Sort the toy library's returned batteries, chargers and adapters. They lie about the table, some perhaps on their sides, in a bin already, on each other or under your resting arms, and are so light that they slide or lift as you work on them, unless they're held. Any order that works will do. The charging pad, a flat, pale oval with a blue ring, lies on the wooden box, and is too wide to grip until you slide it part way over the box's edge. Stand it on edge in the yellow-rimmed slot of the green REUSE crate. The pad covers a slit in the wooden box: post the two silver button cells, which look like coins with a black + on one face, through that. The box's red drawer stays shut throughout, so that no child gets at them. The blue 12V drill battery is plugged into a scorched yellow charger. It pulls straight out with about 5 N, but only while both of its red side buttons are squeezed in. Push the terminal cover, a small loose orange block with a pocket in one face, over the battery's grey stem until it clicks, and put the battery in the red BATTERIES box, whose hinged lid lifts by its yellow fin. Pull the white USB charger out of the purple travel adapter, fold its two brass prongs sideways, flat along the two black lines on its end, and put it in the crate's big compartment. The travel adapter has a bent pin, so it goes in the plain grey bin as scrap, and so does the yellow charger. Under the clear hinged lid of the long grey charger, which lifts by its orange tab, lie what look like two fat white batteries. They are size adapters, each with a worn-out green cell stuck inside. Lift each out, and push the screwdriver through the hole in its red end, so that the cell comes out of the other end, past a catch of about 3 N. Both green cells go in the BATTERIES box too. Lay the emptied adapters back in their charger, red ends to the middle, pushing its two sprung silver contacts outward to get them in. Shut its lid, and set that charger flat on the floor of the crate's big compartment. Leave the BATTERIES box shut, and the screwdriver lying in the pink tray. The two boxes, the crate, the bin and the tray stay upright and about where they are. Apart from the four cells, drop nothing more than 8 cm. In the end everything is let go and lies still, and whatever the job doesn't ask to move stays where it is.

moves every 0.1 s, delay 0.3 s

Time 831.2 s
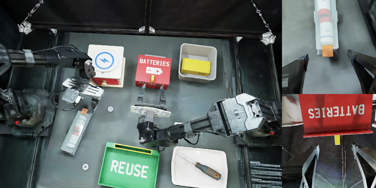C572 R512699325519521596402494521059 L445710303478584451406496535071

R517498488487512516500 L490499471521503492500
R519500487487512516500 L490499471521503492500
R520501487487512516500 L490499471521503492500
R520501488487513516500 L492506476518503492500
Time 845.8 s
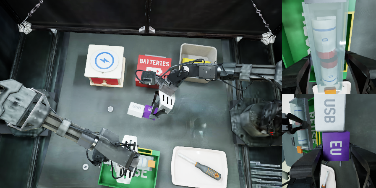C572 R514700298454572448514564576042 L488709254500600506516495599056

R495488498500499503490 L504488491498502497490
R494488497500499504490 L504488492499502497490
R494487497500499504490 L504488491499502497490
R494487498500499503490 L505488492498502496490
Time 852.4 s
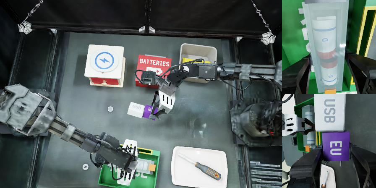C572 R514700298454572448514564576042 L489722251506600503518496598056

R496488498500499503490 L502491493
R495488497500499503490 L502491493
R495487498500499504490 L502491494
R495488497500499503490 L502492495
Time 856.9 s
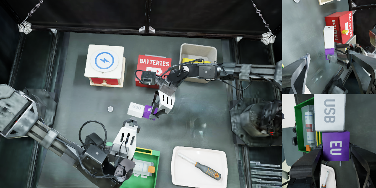C572 R514700298454572448514564576042 L490679280515565574525425561066

R495488498500500503490 L501508516504500503500
R494487498500500504490 L501506516504499502500
R495488498500499503490 L501505516504499502500
R495487497500499503490 L500506516504500502500
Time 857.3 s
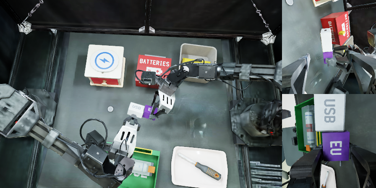C572 R513700298454572448514564576042 L490681283516561577527422556066

R495487497500499503490 L500505513504500502500
R495487497500499504490 L500502510503499501500
R494487498500499504490 L500501508
R495487498500499503490 L499502508
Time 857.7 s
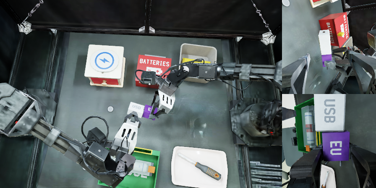C572 R513700298454572448514564576042 L491682286515560579528421555066

R494487497500499504490 L499502508
R495487498500500504490 L499501508
R495487497499499503490 L500501508
R495487498500499503490 L500501508
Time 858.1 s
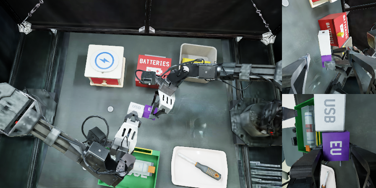C572 R513700298454572448514564576042 L491683286516559579528421554066

R495487497500499504490 L499501508
R494487498500500504490 L500501507
R494487498500499504490 L499502507
R495488497500499503490 L499501508
R495488497500499503490 L500502507
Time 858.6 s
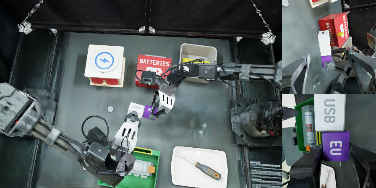C572 R513700298454572448514564576042 L491683286516559579528421554066

R495488498500499503490 L499501508
R495488498500499503490 L499501508
R494487498500499504490 L500502507
R494487498500500504490 L500501507
R495488498500499503490 L499501508
R495487498500499504490 L499501508
R495487497500499503490 L500501507
R495488497500499503490 L500501508
R495487497500499504490 L499501508
R495487498500500504490 L500501507
R495487498500499503490 L500502507
R495487498500499503490 L500501507
R495488498500499503490 L500501508
R494487497500499504490 L499501508
R494487498500500504490 L499502506
R495487497499499503490 L499502504
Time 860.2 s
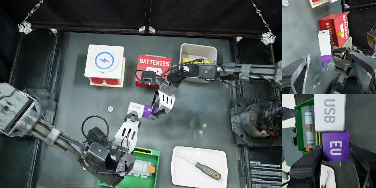C572 R513700298454572448514564576042 L491682287516559579527421554066

R495487498500499504490 L499501503
R495487498500499504490 L499502503
R494487498500499504490 L499502503
R495488498500499503490 L499502503
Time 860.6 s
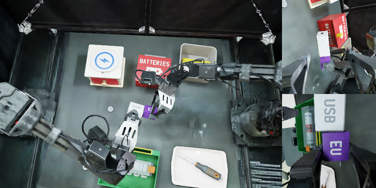C572 R513700298454572448514564576042 L491682288515559580527420554066

R495488498500500503490 L500508506500500500480
R495487498500500503490 L502513510499499499480
R495488498500499503490 L503516512499499498489
R495487497500499504490 L503517512499499497500
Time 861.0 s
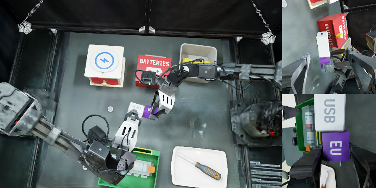C572 R513700298454572448514564576042 L491683288515558580527420553061

R494487497500499504490 L503516512
R495488497500499503490 L503514512
R495487497500499504490 L501509509
R495487498500499504490 L501508510
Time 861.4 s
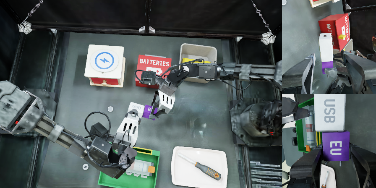C572 R513700298454572448515564576042 L492688291516559579524420555046

R495487498500499504490 L501508509
R495487498500499504490 L501508510
R495488497500499503490 L500506507
R495488498500499503490 L500506506
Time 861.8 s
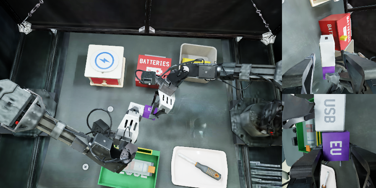C572 R513700298454572448514564576042 L493691294516559579524420555046

R495487498500499503490 L501506506
R495488498500500503490 L501507507
R494487498500500503490 L501507508
R495487497500499504490 L500506507
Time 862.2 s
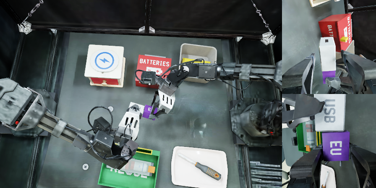C572 R513700298454572448514564576042 L493693297516559579524420555046

R494487498500499504490 L500505504
R495487498500499504490 L500503502
R495487497500499504490 L500502502
R495488497500499503490 L500503501
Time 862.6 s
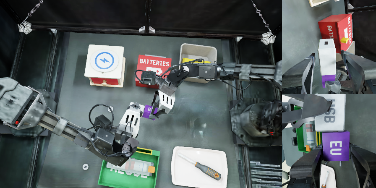C572 R513700298454572448515564576042 L493694299516559579524420555046

R495487497500499503490 L499503501
R495488498500500503490 L499503501
R494487498500500504490 L500502502
R495487498500499504490 L500503501
R495487498500499503490 L500502501
R495487497499499503490 L500502502
R495487497500499503490 L500502501
R494487498500499504490 L500502501
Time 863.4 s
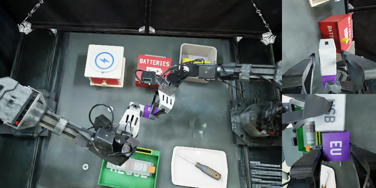C572 R513700298454572448514564576042 L493694299516559579524420555046

R494487498500499504490 L500502502
R494487497500499504490 L500503501
R495487497500499504490 L500503501
R495487497500499504490 L500502501
R495488498500499503490 L499502500
R494487498500499504490 L500502500
R495487498500499504490
R495487498500499504490
R495487498500500503490 L500502500
R495488498500500503490 L500503500
R495488498500499503490
R495488497500499503490
R495487497500499504490
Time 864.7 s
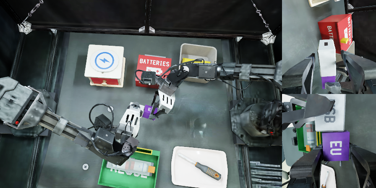C572 R513700298454572448514564576042 L493694299516559579524420555046

R495487497500499504490 L499501500500499500469
R495488498500499503490 L500501500499500500469
R495487498500499503490 L500501500499500500481
R495487498500499504490 L500500499500500500489
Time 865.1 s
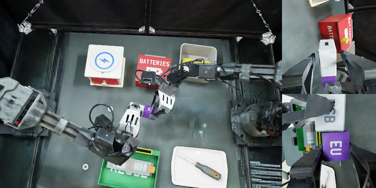C572 R513700298454572448514564576042 L493694299516559579524420555046

R494487498500500504490 L499500500500500501489
R495487497500499503490 L499500500500500501489
R495487497499499503490
R494487497500499504490
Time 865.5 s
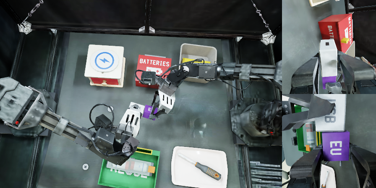C572 R513700298454572448514564576042 L493694299516559579524420555027

R494487498500500504490
R494487498500500504490
R495488498500499503490
R495488497500499503490
R498489495499498503490 L497501501500499500490
R500490493499498502490 L494501503500498501490
R500490493499498502490 L494500503
R502491492499498502490 L492500504
R504492490499497501490 L491500505500498501490
R505492490499496501490 L490499506500497501490
R505491488499496502490 L490498506500497501490
R505491488499496502490 L490497507500497501490
R503490489500497502490 L493494505
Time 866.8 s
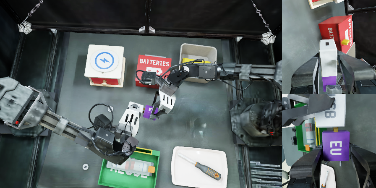C572 R514701298455572448515564575042 L492695300515559580525420555027

R501488491500497503490 L496493503
R499487492500498503490 L499492501
R499487493500498503490 L500492500
R499487493500498503490 L500492501
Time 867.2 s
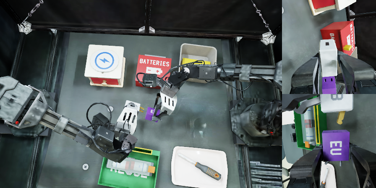C572 R516702297457573446514564575042 L489697301510559580526421555027

R499487493500498503490 L500493500
R498486493500498503490 L500492500
R498486493500498503490 L500492500
R498486493500498504490 L500492500
R498486494500499504490 L500492500
R498486494500499504490 L500494500
R498486494500499504490 L500496500
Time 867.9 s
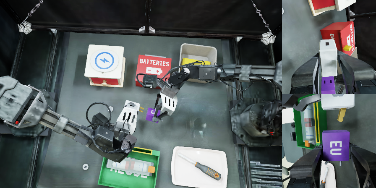C572 R517702296458573446514564575042 L489696301510559580526421555027

R497486494500498504490 L501498500
R498486494500498503490
R498486493500498503490
R498487494500498503490
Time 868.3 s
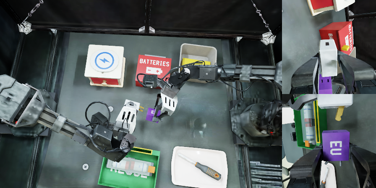C572 R517702296458573446514564575042 L489695302511559580525421556027

R497486495500499504490
R497485494500499504490
R497486494500498504490
R497486495500499504490
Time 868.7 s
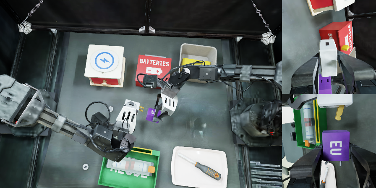C572 R517702296458573446514564575042 L489695302511559580524420555027

R497486494500499504490
R497486494500498504490
R498486494500498503490
R498487494500498503490
R497486494500498504490
R496486495500499504490
R497486494500499504490
R497486498500499504490
R497486503499500504490
R498488507499501504490
R498490511499502504490
R499494513500503503490
R500498514500503502490
R501501514500503501490
R501503514499503500490
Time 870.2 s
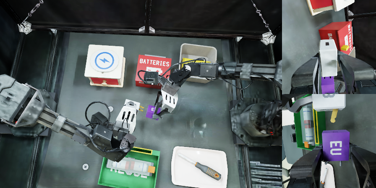C572 R517702299456572446515565575042 L489695302511559580524420555027

R499500508
R496497503
R493494500
R489492499
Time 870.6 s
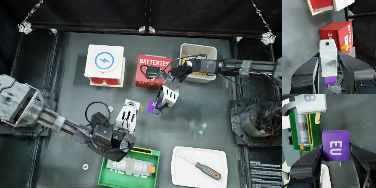C572 R518704305454572448519565574042 L489695302511559580524420555027

R487488499
R486487498
R486487497
R486487495
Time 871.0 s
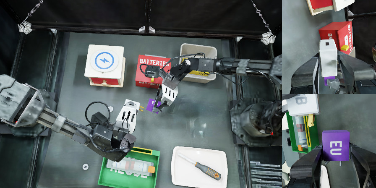C572 R518706306455573448520565573042 L489695302511559580524420555027

R486487494500499503490
R489488494
R491488495500499503490
R493488496500499503490
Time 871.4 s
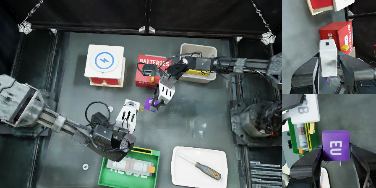C572 R515705307454572449521565573042 L489695302511559580524420555027

R493488496501499503490
R493488496501499503490
R493488495500498503490
R493488495500498503490
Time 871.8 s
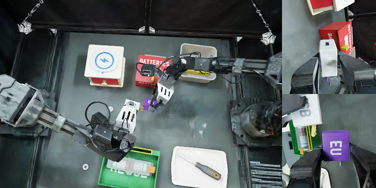C572 R514705307454572449521565573042 L489695302511559580524420555027

R494488495500498503490
R494488495500499503490
R494488496500499503490
R494488495500499503490
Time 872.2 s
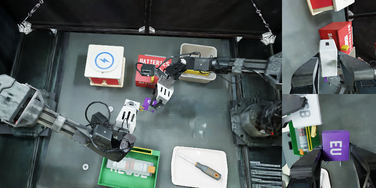C572 R513705307454573449521565573042 L489695302511559580524420555027

R494488495500498503490
R494488495500498503490
R494488495500499503490
R494488496500499503490
R494489495500499503490
R494489495500499503490
R494488495500499503490
R494488495500498503490
R494488495500498503490
R494489495500499503490
R494489496500499503490
R494489495500499503490
R494489495500499503490
R494488495500499503490
R495489495500499503490
R494487492500499503490
R494485490
R493484487500498503490
R492481487501498503490
R493480487501498503490
R492477488501499504490
R492475488501499505490
R491474489501498506490
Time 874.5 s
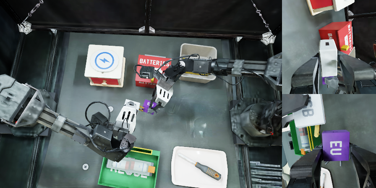C572 R513705304456573448522565573042 L489695302511559580524420555027

R490474489501498506490
R489474489501498506490
R487475490501498505490
R486474490501498505490
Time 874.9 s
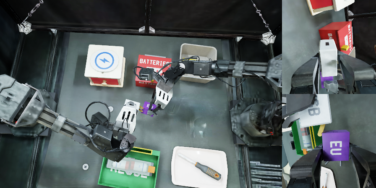C572 R513704302456573448523565572042 L489695302511559580524420555027

R486476492501498506490
R486478492500498505490
R488480492500498505490
R490481493500498505490
